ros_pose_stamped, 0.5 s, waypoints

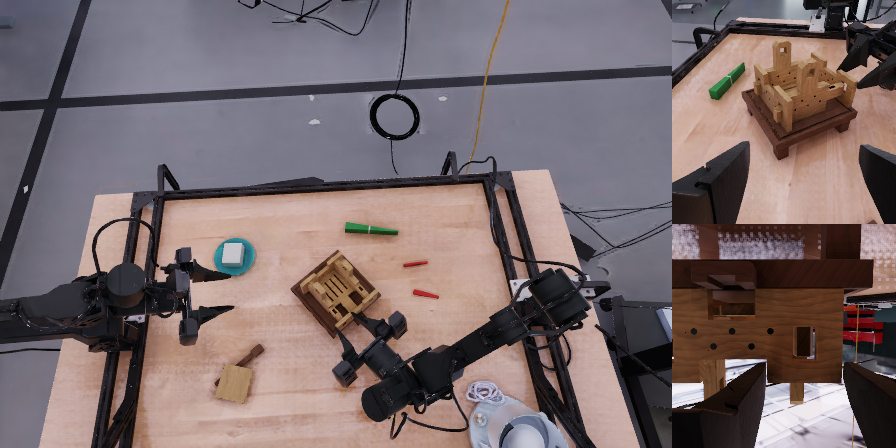R -17 -29 93, 76 59 -26, -62 79 0, 40. L 41 206 174, 15 -91 -38, -99 -16 0, 59. Camera -231 -5 996, 44 -1 -90, -6 -100 -1
right_pose: {position: {x: -0.0167, y: -0.0294, z: 0.0930}, orientation: {x: -0.259, y: 0.751, z: 0.198, w: 0.574}}
right_gripper: {position: 0.0395}
left_pose: {position: {x: 0.0410, y: 0.2063, z: 0.1742}, orientation: {x: 0.633, y: -0.537, z: 0.425, w: 0.362}}
left_gripper: {position: 0.0594}

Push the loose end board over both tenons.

right_pose: {position: {x: -0.0107, y: -0.0240, z: 0.0935}, orientation: {x: -0.259, y: 0.752, z: 0.197, w: 0.573}}
right_gripper: {position: 0.0276}
left_pose: {position: {x: 0.0406, y: 0.2063, z: 0.1737}, orientation: {x: 0.634, y: -0.537, z: 0.423, w: 0.361}}
left_gripper: {position: 0.0583}
